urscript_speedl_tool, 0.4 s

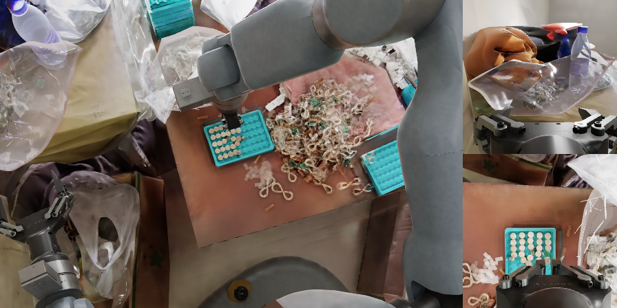R -8 1058 329, 0 100 1, -31 -1 95, 9. L -384 964 185, -42 28 86, 90 1 43, 103. Camera 1117, 0 97 24, 100 0 0

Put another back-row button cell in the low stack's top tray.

speedl(in_tool([-0.182, -0.094, -0.098, 0.00, 0.00, 0.00]), a=5) # right
rq_move(255) # right
speedl(in_tool([0.000, 0.000, 0.000, 0.00, 0.00, 0.00]), a=5) # left
rq_move(0) # left
